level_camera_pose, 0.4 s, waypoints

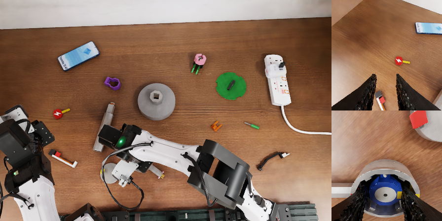R -92 884 158, 1 100 0, -80 1 60, 44. L -399 730 225, -41 65 64, 84 0 54, 31. Camera 906, -1 94 35, 100 1 0
R477721290501600500420501560044 L400683306459565564584500554031

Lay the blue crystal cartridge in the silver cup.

R474716291498600502420497560043
